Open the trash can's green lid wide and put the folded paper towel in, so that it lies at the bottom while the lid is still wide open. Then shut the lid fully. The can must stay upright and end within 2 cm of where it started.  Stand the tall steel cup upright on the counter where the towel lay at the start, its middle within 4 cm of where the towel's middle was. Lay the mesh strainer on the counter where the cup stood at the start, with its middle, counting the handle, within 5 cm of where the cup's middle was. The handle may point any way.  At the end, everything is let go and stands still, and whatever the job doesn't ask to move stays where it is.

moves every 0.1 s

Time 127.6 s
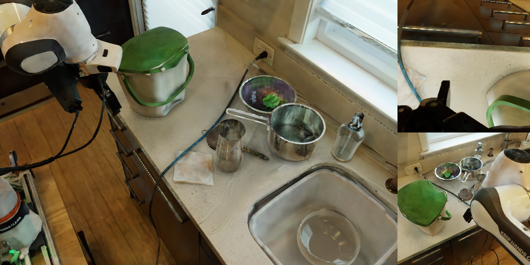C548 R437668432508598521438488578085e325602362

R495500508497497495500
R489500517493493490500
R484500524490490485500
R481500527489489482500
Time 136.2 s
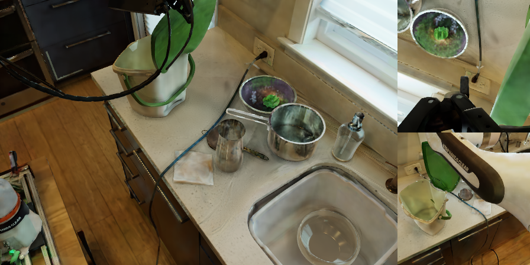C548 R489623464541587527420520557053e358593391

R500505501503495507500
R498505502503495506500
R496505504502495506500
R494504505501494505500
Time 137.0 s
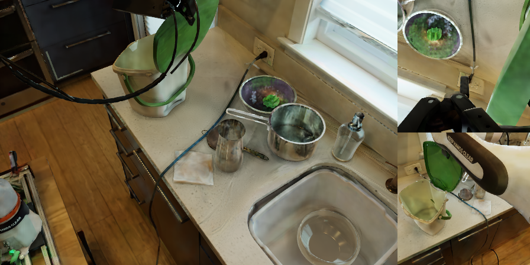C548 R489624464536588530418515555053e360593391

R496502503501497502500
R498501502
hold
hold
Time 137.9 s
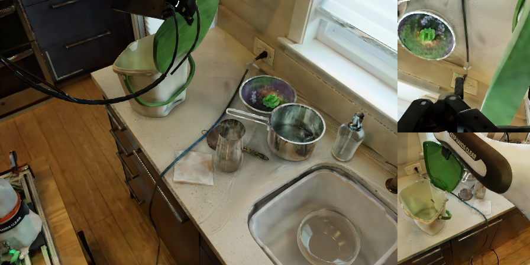C548 R487623463534589532416513553061e359593390

R468495471
R465501464
R462506458
R468507465
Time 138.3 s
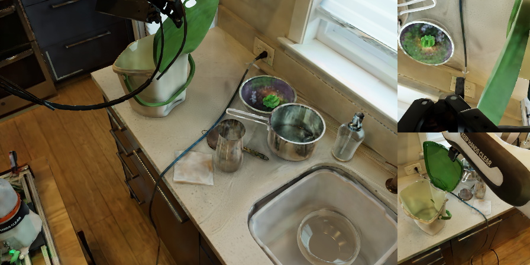C548 R480621455534589532416513553060e351593387

R469513464500503500500
R471518462500504502500
R476520466500504502500
R484529466501508504500
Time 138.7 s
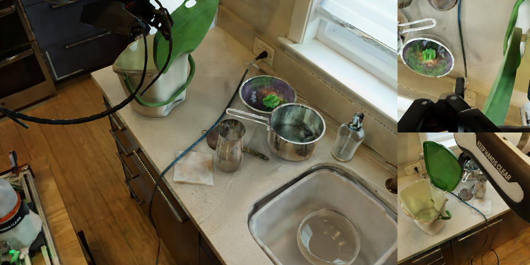C548 R474623445532589531417511555060e343594384

R492536469502512506500
R497538473502513507500
R503541474503516508500
R508542475504518509500
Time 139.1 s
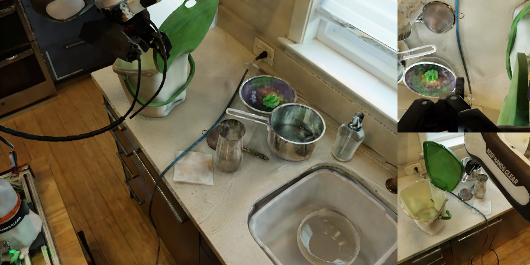C548 R473632439528591530421504562060e341594383

R511540478504519508500
R515542478504520508495
R517544478503520509495
R517542479503519508500
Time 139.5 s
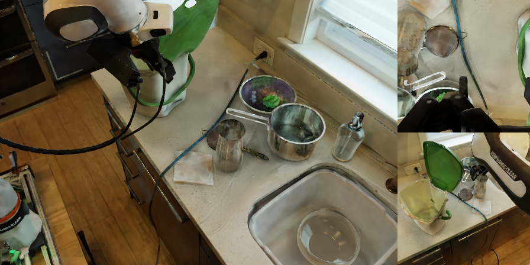C548 R476643433523593530432493573055e344593384

R518542479503520508500
R518543478503520508500
R516540479503519508500
R516541479503520508500
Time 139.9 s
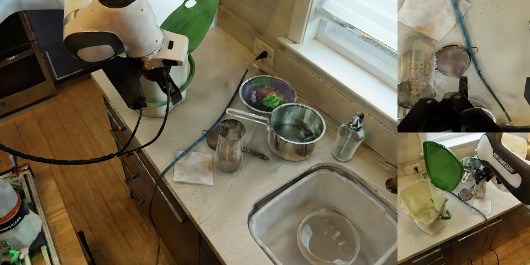C548 R480656427516594529447484583055e351593385

R517542478503521509500
R516540479503520508500
R517542478503520508495
R517543478503520509495
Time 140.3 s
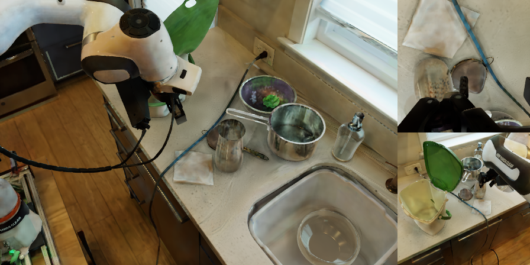C548 R484667421511595530463476590052e358592386

R516540479503519508500
R516541478503519509500
R517542478503520509500
R516539479502519508500
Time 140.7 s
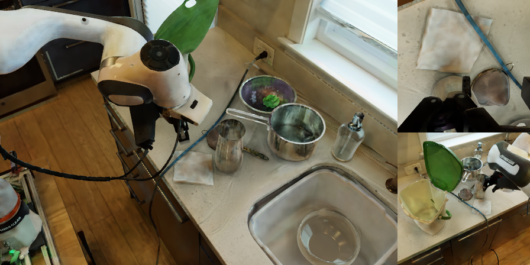C548 R488679415506594532480469593049e366593386

R518540479502519508500
R518540480502519509500
R518538481502519508500
R515527485501515506500
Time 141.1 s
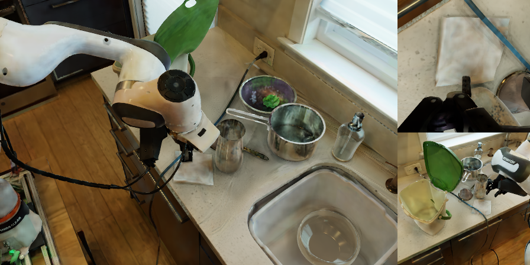C548 R491690410501594534496466594049e374594386

R512525490500511503500
R509521494500508501500
R507520495499507500500
R505519495499506500500
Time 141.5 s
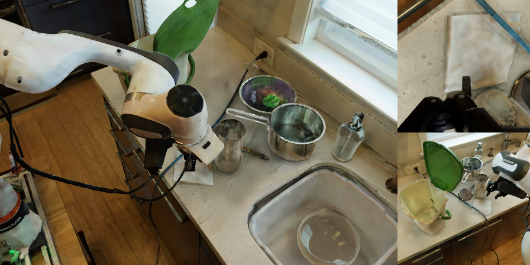C548 R493696409500594535501465594049e379595386

R504518495499506500500
R503516495499505500500
R502514495499505499500
R502513495499505499500
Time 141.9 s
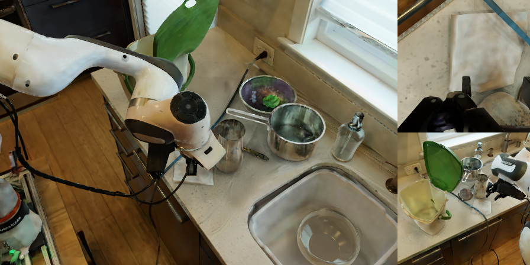C548 R494701409500594535503465594049e382596386

R501513495499505499500
R500513495499505499500
R499510495499504499500
R499508495499504499500
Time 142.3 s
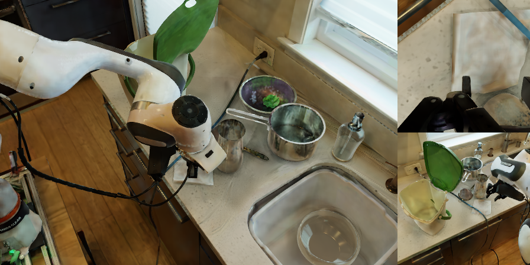C548 R495703409499594535504465594049e383597386

R499505496499504498500
R499504496499504498500
R498504496499503498500
R498504496499503498500
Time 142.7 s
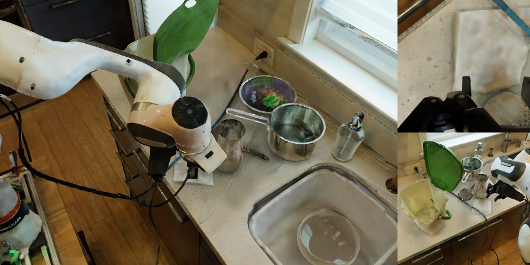C548 R495704408500594535505465594049e383597386

R497503496499503499500
R497501498
R497498499
R497496500
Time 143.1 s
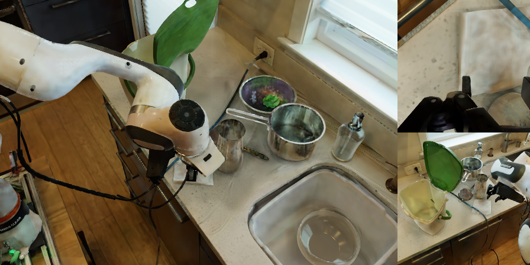C548 R495705407502594534507466594049e383597386

R497496501
R498497501
hold
hold
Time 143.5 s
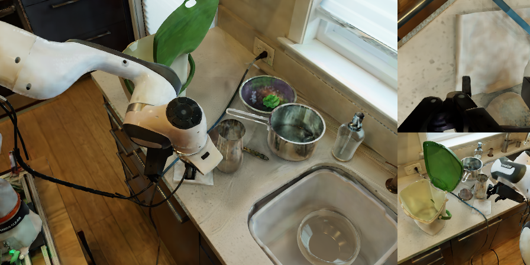C548 R494704408502594534507466594049e381596386

R501502499
R501502499
R501501499
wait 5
R500516500
R499529500
R499539501
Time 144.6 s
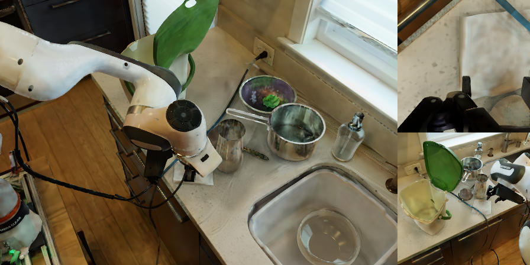C548 R494707407502594534508466594049e383597386

R499534501
R501530503
R502523503
R502519504
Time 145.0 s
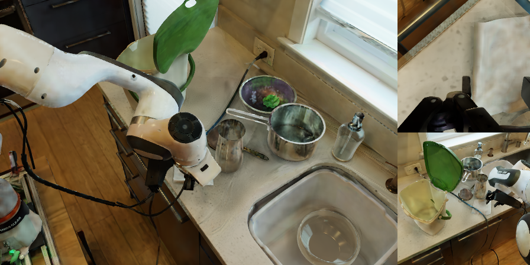C548 R493716407501595532508468594049e387598387

R501517504
R501513504
R501511504
R502510504
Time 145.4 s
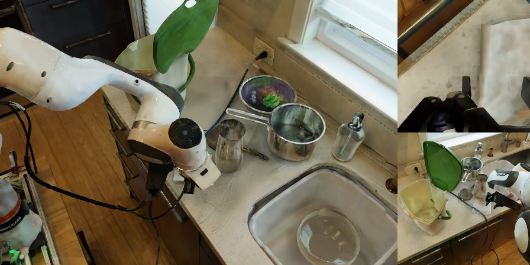C548 R493720407501595533508467594049e389599387

R502510504
R502511504
R501512504
R501509504
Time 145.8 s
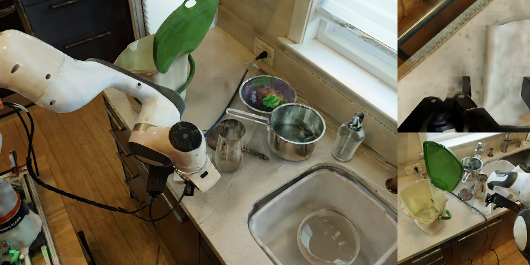C548 R493723407501595533508467594049e390599387

R501506504
R500500500500500500500
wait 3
R501501502501500499500
R502501503502499498500
R502501503502499498460
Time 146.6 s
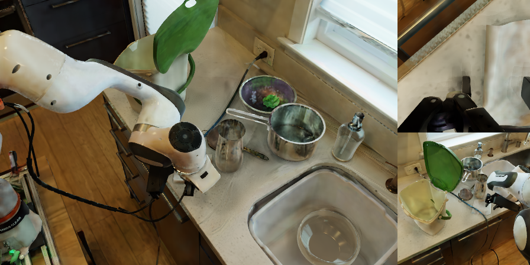C548 R493723407501594533508467594048e390599387

R501501503502499498460
R501502502502499499460
R501502502502499499463
R501501501501499499471
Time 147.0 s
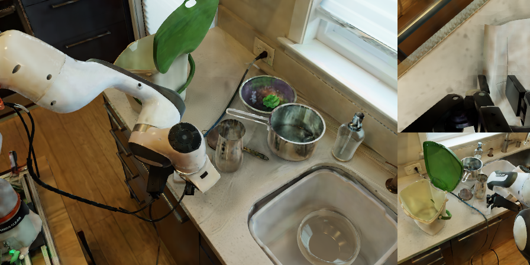C548 R493723407502594534508466594016e390599387

R500501501501500499480
R499502501500500500488
R499502501500500500491
R499501501500500500491
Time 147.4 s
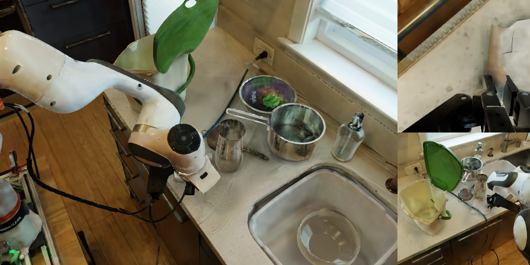C548 R494723408502594534507466594009e390599387

R499501501500500500491
hold
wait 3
R501486490
R503471480
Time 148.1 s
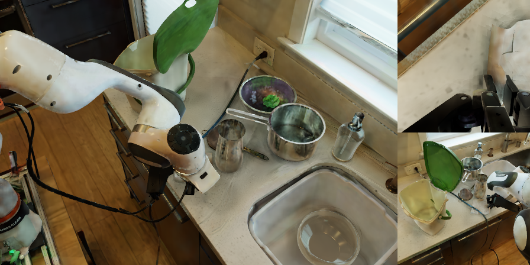C548 R494723407503594534508466594009e389599387

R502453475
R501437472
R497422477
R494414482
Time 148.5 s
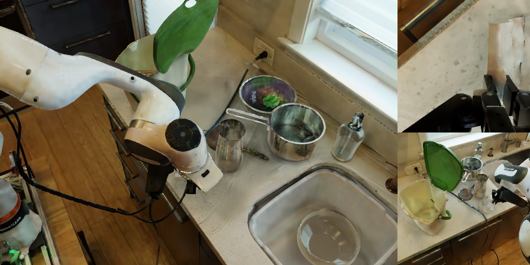C548 R495709401504593536507464593007e384597385

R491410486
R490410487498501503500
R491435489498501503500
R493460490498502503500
